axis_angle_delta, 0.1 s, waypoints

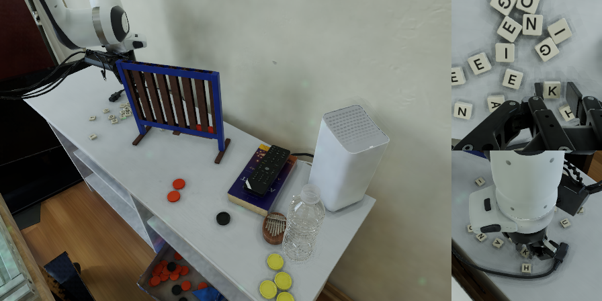R 556 301 20, 0 -1 -100, -23 97 0, 32. Camera 181 -580 563, 49 54 -69, 71 -71 -5

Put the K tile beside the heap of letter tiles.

position: 0.0 0.0 -0.6; rotation: 0.27 -0.63 0.73 0.4; gripper: 3.2
